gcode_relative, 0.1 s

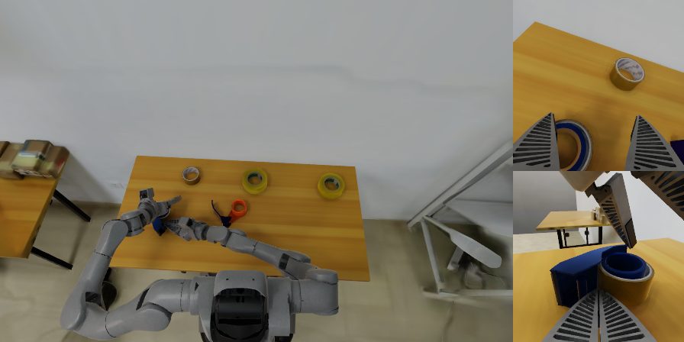R 392 392 18, 31 88 -37, 94 -33 0, 0. L 484 385 89, 64 -9 -77, 12 -97 22, 118. Camera -127 -32 1378, 52 0 -86, 1 -100 1

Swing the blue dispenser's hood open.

T2 G91 G1 X-1.1 Y1.3 Z-1.3 A0.0 B0.0 C0.0 S120.0
